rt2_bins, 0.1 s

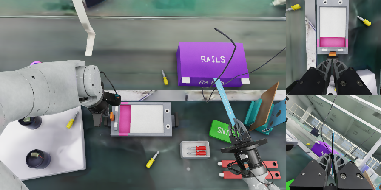R 305 -322 126, 95 28 12, 16 -81 57, 3. L 336 126 114, 0 -14 -99, -100 -1 0, 0. Camera 96 -2 859, 38 0 -92, 1 -100 1

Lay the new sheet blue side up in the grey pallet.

0 133 147 129 100 128 142 255 128 128 128 128 128 128 255
